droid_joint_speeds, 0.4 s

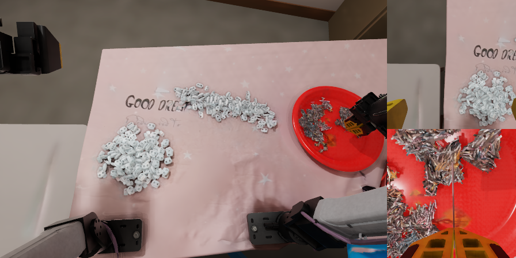R joints -41 103 71 -58 0 17, 239 -435 66, -1 1 -100, -85 -53 0, 0. L joints 12 79 98 -83 6 11, 280 272 306, 44 -2 -90, -1 -100 2, 94. Camera 61 25 570, 35 -5 -94, -5 -100 4

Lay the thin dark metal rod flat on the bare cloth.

[0.12, -0.19, -0.13, -0.06, 0.00, 0.12, 1.00, 0.00, 0.00, 0.00, 0.00, 0.00, 0.00, 0.00]
